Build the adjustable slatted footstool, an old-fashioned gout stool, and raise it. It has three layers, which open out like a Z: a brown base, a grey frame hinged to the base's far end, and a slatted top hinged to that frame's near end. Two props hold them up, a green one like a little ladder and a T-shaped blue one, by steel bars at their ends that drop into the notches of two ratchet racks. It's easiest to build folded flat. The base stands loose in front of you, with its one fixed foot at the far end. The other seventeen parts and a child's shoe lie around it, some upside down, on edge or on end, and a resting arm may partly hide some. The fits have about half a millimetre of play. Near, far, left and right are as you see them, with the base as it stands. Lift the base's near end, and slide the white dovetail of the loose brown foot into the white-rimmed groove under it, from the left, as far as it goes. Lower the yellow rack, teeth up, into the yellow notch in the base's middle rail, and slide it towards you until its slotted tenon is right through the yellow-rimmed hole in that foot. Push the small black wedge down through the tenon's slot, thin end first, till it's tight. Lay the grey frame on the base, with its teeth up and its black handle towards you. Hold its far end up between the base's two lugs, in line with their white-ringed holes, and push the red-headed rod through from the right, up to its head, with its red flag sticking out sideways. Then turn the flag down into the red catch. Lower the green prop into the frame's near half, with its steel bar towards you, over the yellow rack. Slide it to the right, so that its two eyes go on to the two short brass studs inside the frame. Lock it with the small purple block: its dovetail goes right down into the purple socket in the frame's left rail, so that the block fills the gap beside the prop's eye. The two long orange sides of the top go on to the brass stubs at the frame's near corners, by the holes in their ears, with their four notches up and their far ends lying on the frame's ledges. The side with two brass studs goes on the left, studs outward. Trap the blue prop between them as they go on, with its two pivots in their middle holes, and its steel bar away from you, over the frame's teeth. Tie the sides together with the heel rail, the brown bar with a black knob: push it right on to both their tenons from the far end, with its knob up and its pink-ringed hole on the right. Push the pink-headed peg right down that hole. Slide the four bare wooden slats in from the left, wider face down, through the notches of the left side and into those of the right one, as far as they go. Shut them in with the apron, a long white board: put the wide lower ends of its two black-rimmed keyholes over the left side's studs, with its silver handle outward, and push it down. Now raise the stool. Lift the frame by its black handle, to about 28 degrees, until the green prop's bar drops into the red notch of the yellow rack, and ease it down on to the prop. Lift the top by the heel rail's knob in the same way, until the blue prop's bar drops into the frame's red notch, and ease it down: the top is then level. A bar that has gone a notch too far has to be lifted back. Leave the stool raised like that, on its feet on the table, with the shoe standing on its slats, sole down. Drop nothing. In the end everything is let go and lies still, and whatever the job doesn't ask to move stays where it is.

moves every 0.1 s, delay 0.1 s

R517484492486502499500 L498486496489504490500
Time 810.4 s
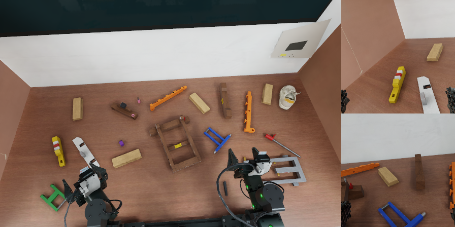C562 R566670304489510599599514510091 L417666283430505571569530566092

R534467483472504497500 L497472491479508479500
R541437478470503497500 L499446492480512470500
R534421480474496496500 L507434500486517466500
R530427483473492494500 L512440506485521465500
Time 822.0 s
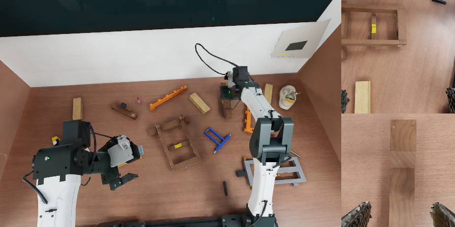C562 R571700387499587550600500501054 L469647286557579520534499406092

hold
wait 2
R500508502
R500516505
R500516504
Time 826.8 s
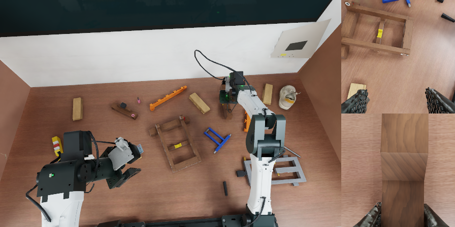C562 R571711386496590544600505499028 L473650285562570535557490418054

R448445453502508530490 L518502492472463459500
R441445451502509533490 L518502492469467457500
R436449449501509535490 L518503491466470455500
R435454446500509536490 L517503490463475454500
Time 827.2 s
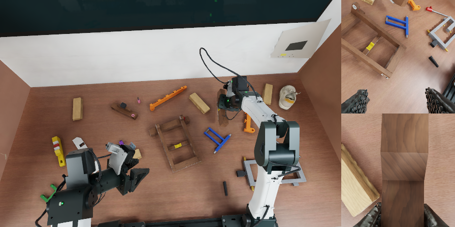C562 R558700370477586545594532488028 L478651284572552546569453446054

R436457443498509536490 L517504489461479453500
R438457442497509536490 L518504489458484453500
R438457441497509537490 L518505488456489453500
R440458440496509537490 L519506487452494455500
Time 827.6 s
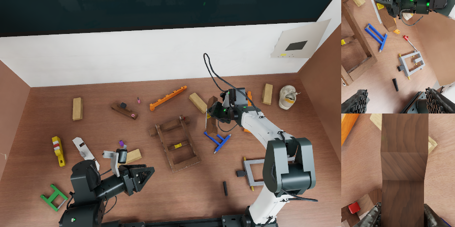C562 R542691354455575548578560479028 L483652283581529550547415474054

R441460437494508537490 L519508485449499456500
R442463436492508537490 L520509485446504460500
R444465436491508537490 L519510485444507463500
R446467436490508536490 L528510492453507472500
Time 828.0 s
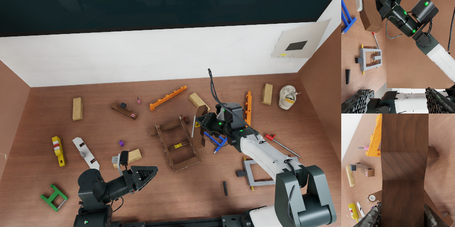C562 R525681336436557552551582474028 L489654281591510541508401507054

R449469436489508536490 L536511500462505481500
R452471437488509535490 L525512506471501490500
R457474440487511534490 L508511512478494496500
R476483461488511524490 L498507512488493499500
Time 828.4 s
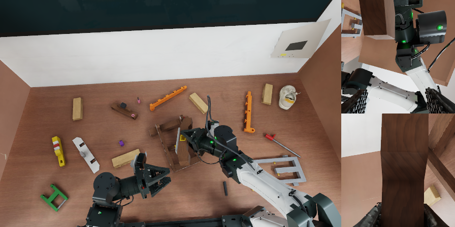C562 R506671315421533551519593469028 L498656279595506529495406535054

R495492483490510514490 L498503508494495499500
R506496499494509506490 L499503506496496500500
R506494500499506504490 L499503505498497500500
R504493498501504503490 L499502504
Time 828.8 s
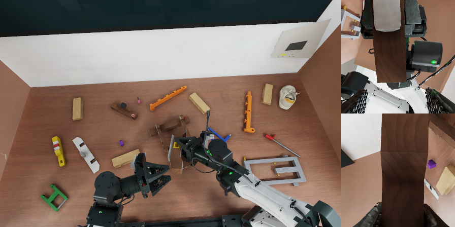C562 R504671312422531553508591459028 L498656280594506532493408538054

R504493496501503502490 L499502502
R502494496
R500496497
R500501497
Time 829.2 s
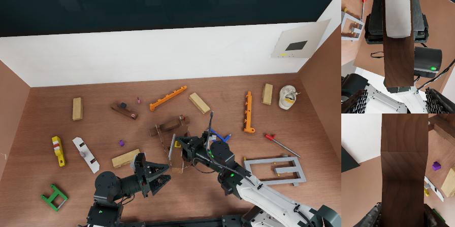C562 R505668311423529556505592460028 L498657281594507533493408539054

R500503498
hold
hold
hold
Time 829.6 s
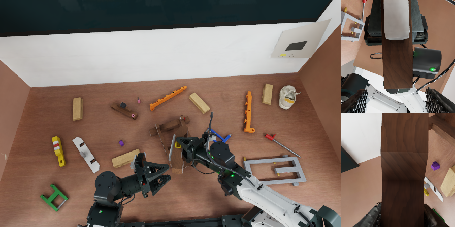C562 R505669311423529556505591460028 L498657281594507533493408539054

L506500503
L513501505499500501500
L516502506
L514499508
L511494509
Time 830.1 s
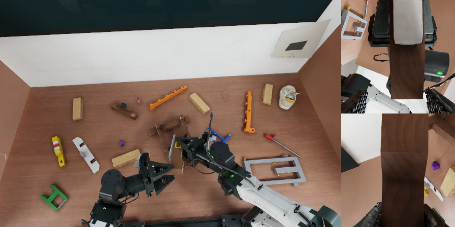C562 R505669311423529556505591460028 L502659282595509531495409541054

L507493508501498501500
L506490507
L508489506
L510489506
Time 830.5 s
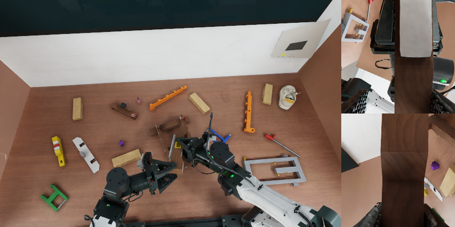C562 R505669311423530556506591459028 L504660283594511533495410543054

L510489506
L508488506502499500500
L506488505
L504487504
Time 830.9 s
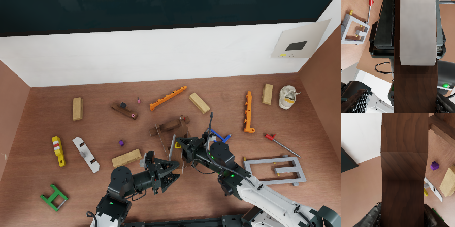C562 R505669311423530556506591459028 L506661284594511533496410543054

L503488504
L502488503
L503488503
L503488502
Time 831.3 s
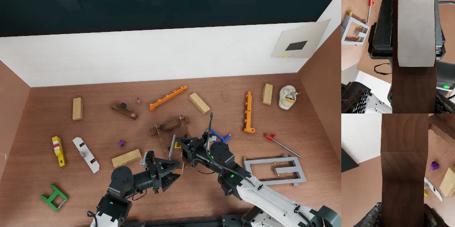C562 R505669311423530556506591459028 L506660285594511534496409542054

L502490502
L501495501
L500498500
hold
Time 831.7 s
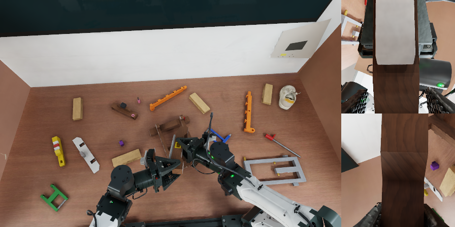C562 R505669311423530556506591459028 L507658285594510533495409541054

hold
L500499500500500500460
L500499500500500500460
L500499500500500499467
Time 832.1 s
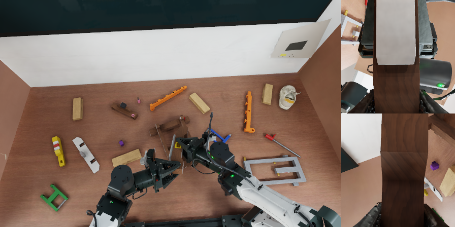C562 R505670311423530556506591459028 L507658285594511533496409541029

L500499500500500499472
L500500500500500500472
L500500500500500500472
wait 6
R500499500500500501516
R500499500500500501516
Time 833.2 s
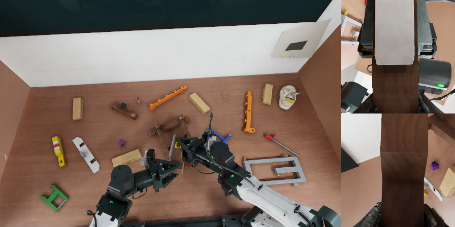C562 R505669311423530556505591459029 L507658285594510534495409541029

R500500500500500500514
R500505500
R500505500
R500505500
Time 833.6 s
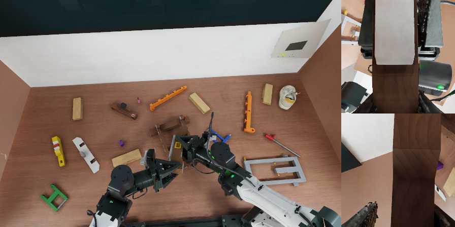C562 R505668311422528557504592460043 L507658285594510534495409542029

R500503500
R500503500
hold
hold
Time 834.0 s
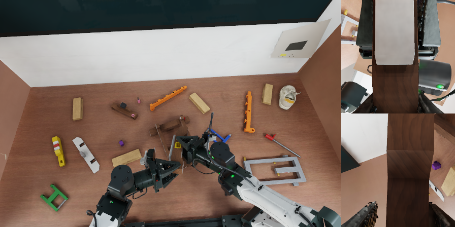C562 R505669311423529556505591460043 L507658285594510534495409542029

hold
R510497493
R520494486
R526488481504498500500
R530493479505497499500
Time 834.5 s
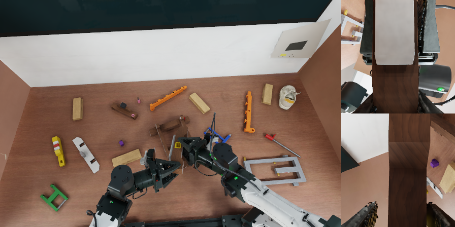C562 R509666308422529556505591460043 L507658285594510534495409541029

R523506484515489494500 L488491499512496511490
R516513489525481490500 L476481498523492522490
R509525490531474485500 L468471499539493530490
R506532487534469482500 L465464506550496534490
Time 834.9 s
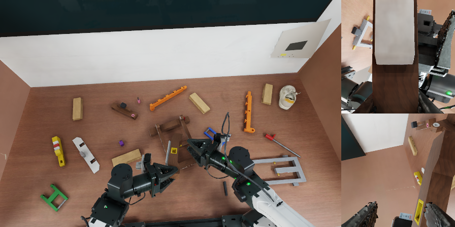C562 R516664307418520553512598482043 L501659281589528537513409539029

R504532484536467481500 L462481507549500540490
R504530482538465481500 L461495506545504544490
R504525481540464483500 L460503506542510546490
R504519483544464485500 L460506505539515547490
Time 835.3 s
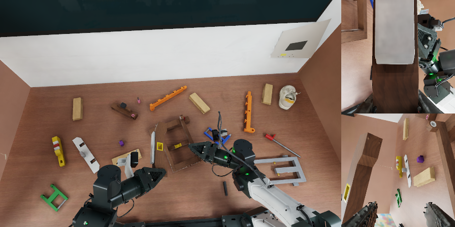C562 R518675305408523533530594518043 L489658280573549548552415507029

R504510488548463487500 L459512504536522547490
R505508490550463488500 L459518502532528547490
R506505493555463490500 L459527501528535545490
R507506496558462492500 L460531500525540543490
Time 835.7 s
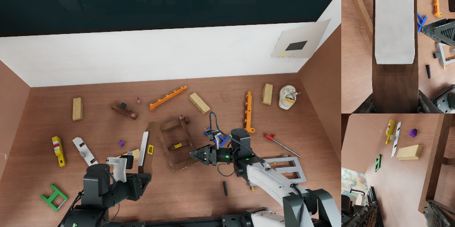C562 R520681301405531508530579554043 L475667278556569547583449477029

R509509499561461492500 L461538499522547538490
R510512501564459491500 L461544498519551535490
R511514502567457491500 L463554495516554528490
R512518503568455489500 L465563491513555523490
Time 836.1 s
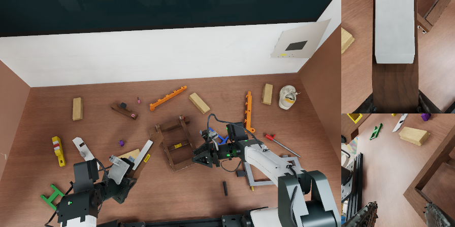C562 R521684300408537491514554583043 L461681278545583535577484438029

R514523503568455488500 L473567489510550515490
R514527503565456487500 L479565490510545510490
R505536501551465489500 L491557489507531504490
R495544498534476493500 L500551489504520500490
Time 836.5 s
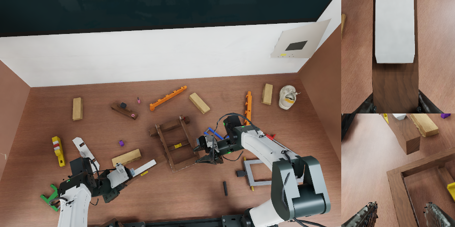C562 R524689301417554484480499598043 L451703277543588520544499410029

R494535494516487495500 L506530489502510497490
R500525486501494496500 L508514489499504495490
R503514489498498498500 L508503492499500495490
R502511491 L507502494499498495490
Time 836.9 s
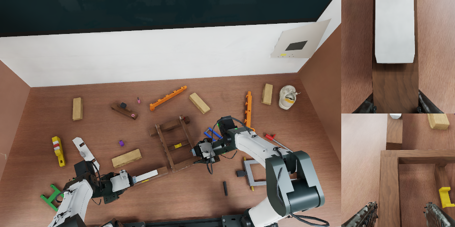C562 R522695302421559484469484594043 L450710276543588518534502406029

R502511491497500499500 L507502494499498495490
R502510491496500499500 L507502494499498495490
R501508492496500499500 L507501496499498495490
R501505496 L506500498500498495490
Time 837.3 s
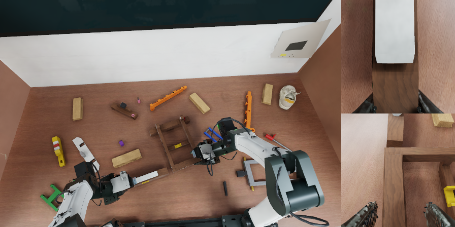C562 R523697301421559483469486594043 L451711274544588517535501406029

R500502497 L505499500500498496490
L503499500
hold
hold
